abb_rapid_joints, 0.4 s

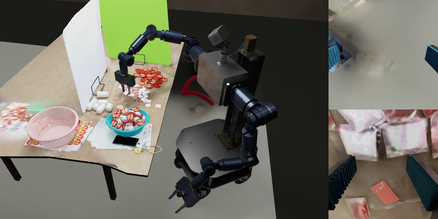R joints 11 65 130 59 126 -60 -15, 582 -450 35, 0 0 -100, -55 83 0, 52. L joints -77 -91 105 -102 20 45 -22, 567 424 -198, 73 2 -69, 2 -100 -1, 92. Torso joints 416. Base. Head -52 41. Camera 933 1164 1266, -29 -70 -66, -92 38 0
T_ROB_R: MoveAbsJ [11.0,64.9,130.5,58.7,126.2,-60.0,-14.6], vmax, fine, tool0;
T_ROB_R: g_MoveTo 51.6;
T_ROB_L: MoveAbsJ [-77.1,-90.5,105.2,-101.9,20.3,45.3,-22.4], vmax, fine, tool0;
T_ROB_L: g_MoveTo 91.8;
Set_torso [416.4];
Set_base [0.0,0.0,0.0];
Set_head [-51.5,41.2];

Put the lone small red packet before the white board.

T_ROB_R: g_MoveTo 50.9;
T_ROB_L: g_MoveTo 91.6;
Set_base [14.2,-12.6,1.9];
Set_head [-51.4,41.2];
